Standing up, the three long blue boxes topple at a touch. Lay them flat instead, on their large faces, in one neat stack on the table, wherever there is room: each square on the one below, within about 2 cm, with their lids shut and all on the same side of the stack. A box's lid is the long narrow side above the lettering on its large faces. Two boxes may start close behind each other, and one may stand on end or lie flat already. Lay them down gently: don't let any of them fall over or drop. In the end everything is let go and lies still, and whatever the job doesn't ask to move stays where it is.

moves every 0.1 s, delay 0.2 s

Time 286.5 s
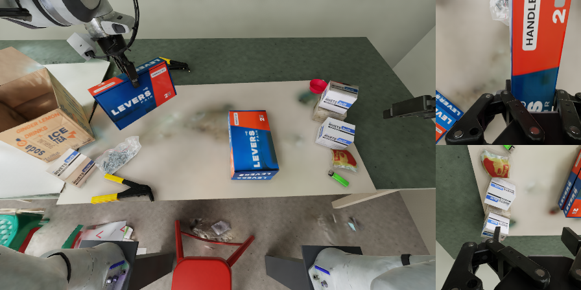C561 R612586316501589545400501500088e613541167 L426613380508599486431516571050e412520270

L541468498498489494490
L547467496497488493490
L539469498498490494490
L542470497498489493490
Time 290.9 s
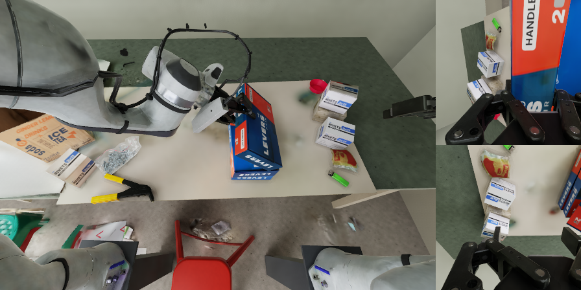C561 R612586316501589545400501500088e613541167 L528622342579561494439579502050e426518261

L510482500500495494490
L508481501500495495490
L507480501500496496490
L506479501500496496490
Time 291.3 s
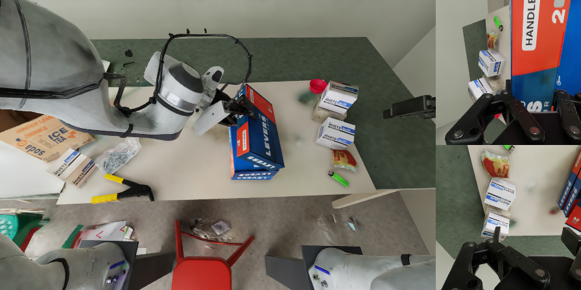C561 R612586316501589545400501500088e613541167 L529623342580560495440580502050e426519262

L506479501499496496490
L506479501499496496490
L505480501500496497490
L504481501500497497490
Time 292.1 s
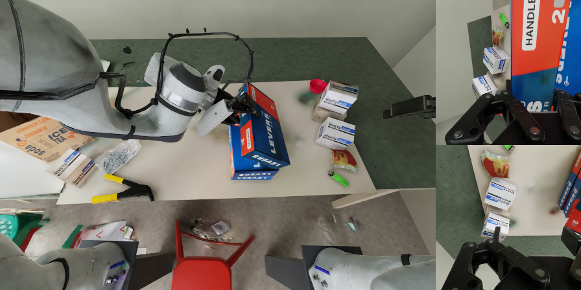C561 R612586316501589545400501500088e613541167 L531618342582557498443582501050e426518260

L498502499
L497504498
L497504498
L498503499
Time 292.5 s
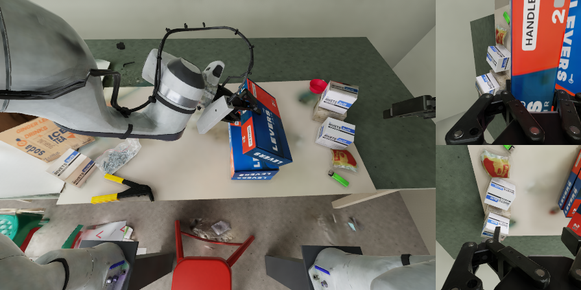C561 R612586316501589545400501500088e613541167 L531617342582557499443582500050e425517259

hold
hold
hold
hold
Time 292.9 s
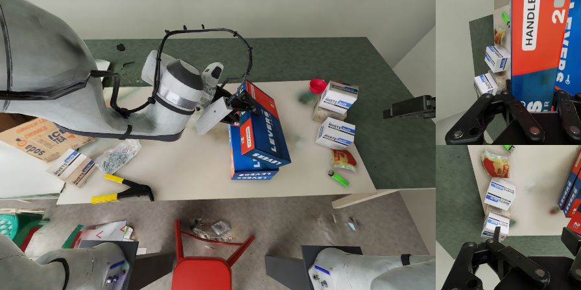C561 R612586316501589545400501500088e613541167 L530618342582557498443582499050e425517259

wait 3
L501505501
L501509501
L502513501
L502513501
L502515502
L503516502
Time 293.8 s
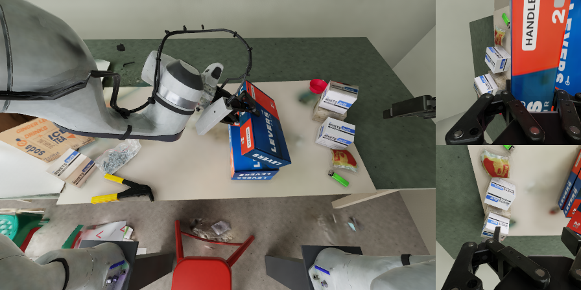C561 R612586316501589545400501500088e613541167 L530619342582557498443582499050e425518260

L504517503
L504517503
L504516503
L504513504
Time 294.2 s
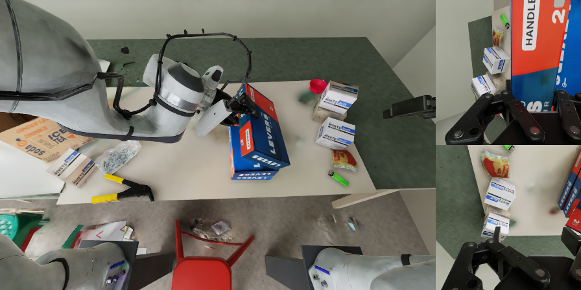C561 R612586316501589545400501500088e613541167 L530622341582557497443582498050e426518261

L504510504
L504508505
L504507505
L504507505
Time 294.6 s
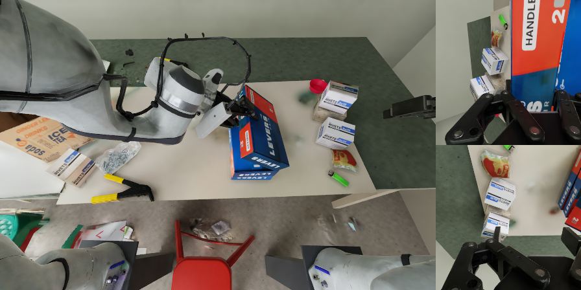C561 R612586316501589545400501500088e613541167 L530623341582557497443582498050e426519261

L504507504
L503506504
L502504504
L501503503
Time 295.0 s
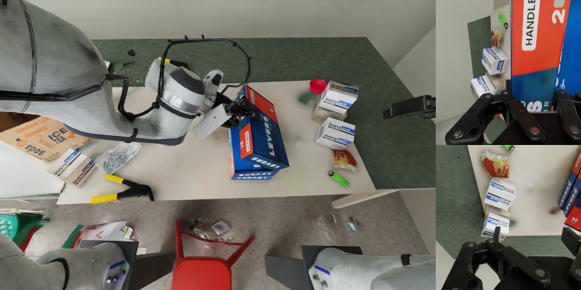C561 R612586316501589545400501500088e613541167 L531624342582556498443583500050e427519262

L500503502
L499503501
L499502500
L499502499
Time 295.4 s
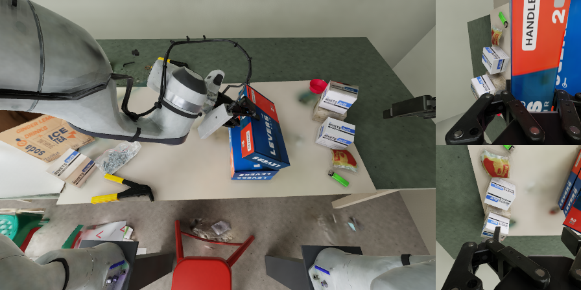C561 R612586316501589545400501500088e613541167 L532624342583556498444583500050e427519263

L499501499
L499501499500499501539
L499501499500499501539
L499501499500499500539
L498502499500500501532
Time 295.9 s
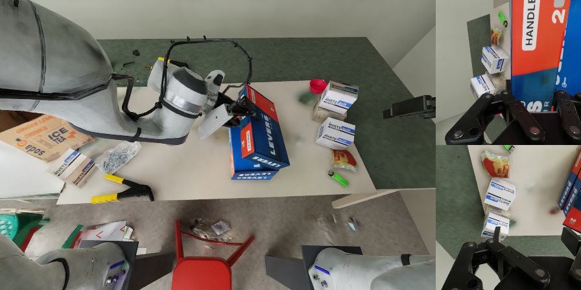C561 R612586316501589545400501500088e613541167 L532624343583556499444583500062e428520263

L497503497500500501520
L497504497500500501508
L497504496
L497504496
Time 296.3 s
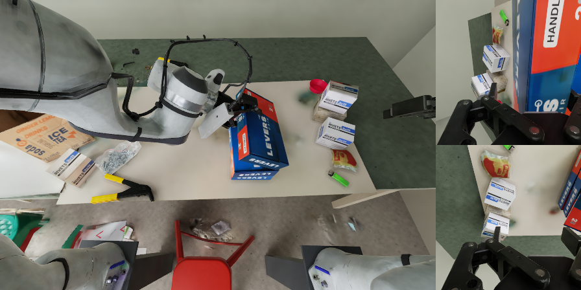C561 R612586316501589545400501500088e613541167 L532624343583556499444583499088e428520263

L497504496
L497503496
L498503496
L499501496
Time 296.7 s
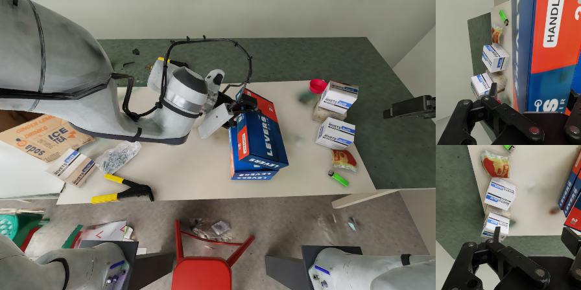C561 R612586316501589545400501500088e613541167 L531625343582557499443582499088e428520263

L500500497
L499511497
L497522497
L497530497
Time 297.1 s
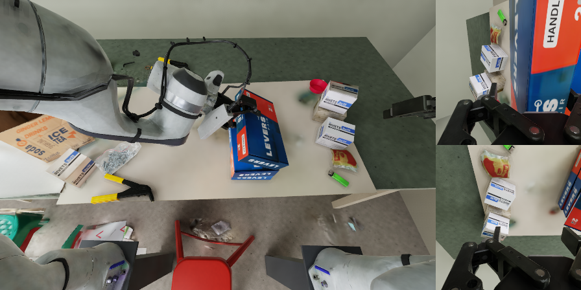C561 R612586316501589545400501500088e613541167 L531625343582557499443582499088e428520263

L498536499
L497531502
L496525502
L492515503
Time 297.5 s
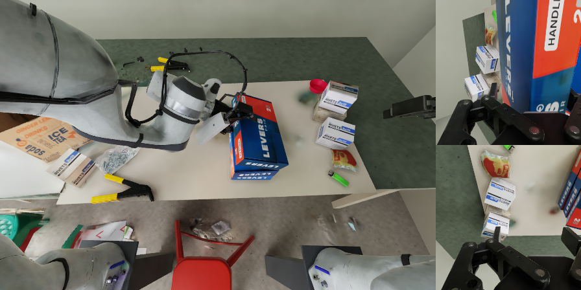C561 R612586316501589545400501500088e613541167 L528633341582558500442582499088e428521265

L487507503
L485502503
L484498504
L483496503
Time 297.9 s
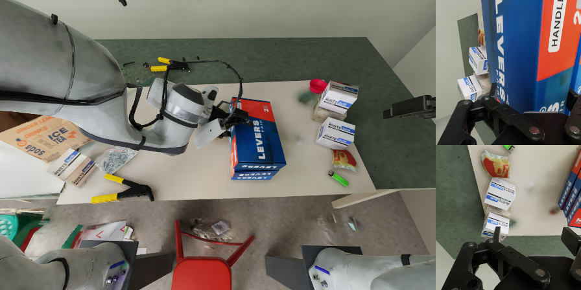C561 R612586316501589545400501500088e613541167 L525638341581558499442581499088e429522267

L483493503
L480491502
L478488501
L471479500
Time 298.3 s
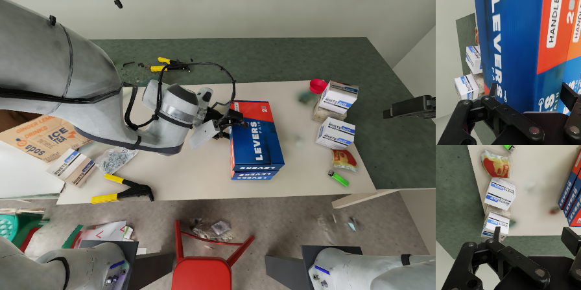C561 R612586316501589545400501500088e613541167 L521639342581558499442581498088e427521266

L464472499
L463460497
L465452494500503501500
L470448492498502502500
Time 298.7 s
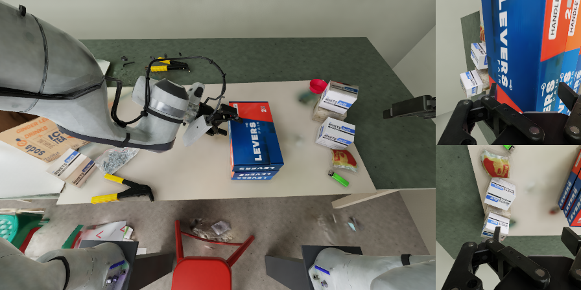C561 R612586316501589545400501500088e613541167 L514630344583555501445583500088e422518261

L475449491498502503500
L480467491497501503500
L484486492497501503500
L487501493497501503500
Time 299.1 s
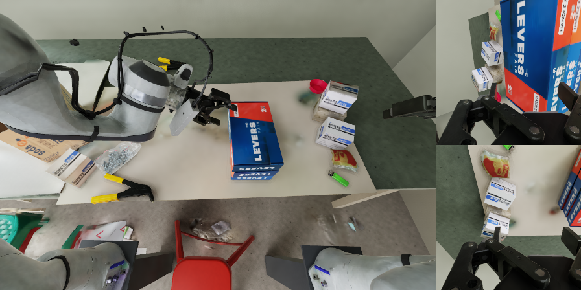C561 R612586316501589545400501500088e613541167 L510615343584555501445584501088e418514253

L488509495497502503500
L490509497497502503500
L490507498497502503500
L492506500498501503500
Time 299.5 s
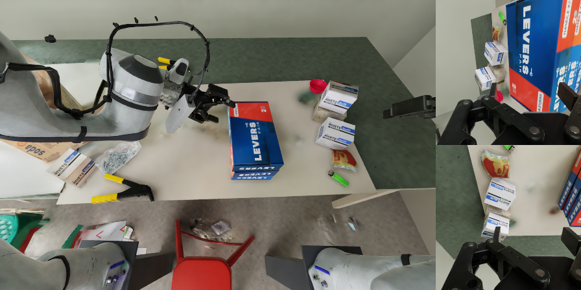C561 R612586316501589545400501500088e613541167 L509614342583555500445583500088e416513250

L495504500
L498502500
hold
hold
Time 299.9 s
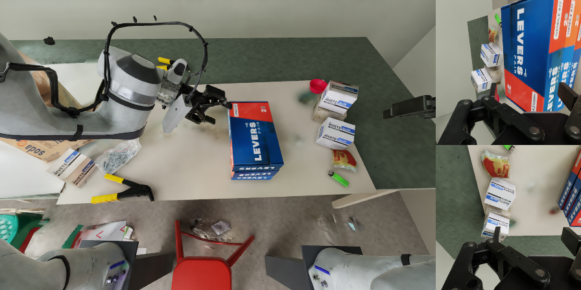C561 R612586316501589545400501500088e613541167 L507615342582557499443582499088e416513250

hold
hold
hold
hold
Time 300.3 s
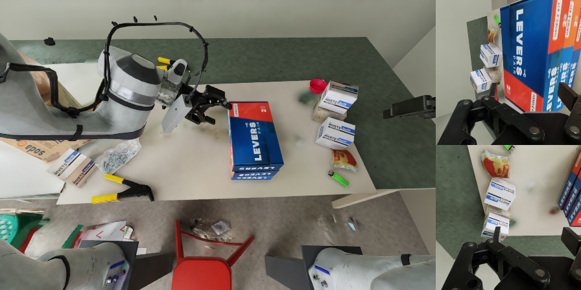C561 R612586316501589545400501500088e613541167 L507615342582557499443582499088e416513250

hold
hold
hold
hold
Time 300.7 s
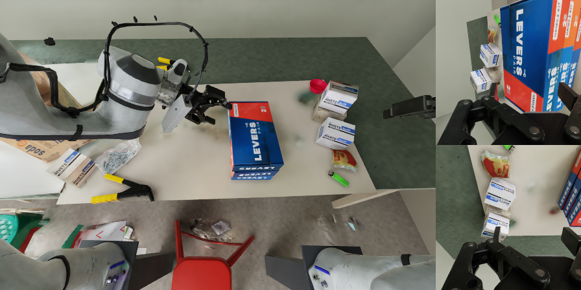C561 R612586316501589545400501500088e613541167 L507615342582557499443582499088e416513250

hold
hold
hold
hold
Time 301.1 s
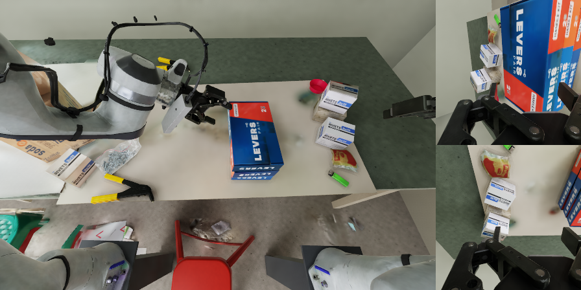C561 R612586316501589545400501500088e613541167 L507615342582557499443582499088e416513250

done
